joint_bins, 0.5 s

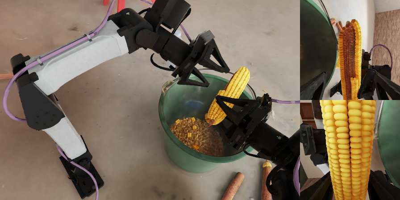R joints 40 110 94 12 -52 86, 327 107 365, -4 100 -4, 1 -4 -100, 46. L joints -7 88 98 -47 49 -53, 374 168 389, 43 -81 -40, 7 -41 91, 73. Camera 35 6 725, 40 48 -79, 77 -63 1

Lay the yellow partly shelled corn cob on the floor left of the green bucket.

128 128 128 128 128 128 0 109 133 123 145 107 112 210
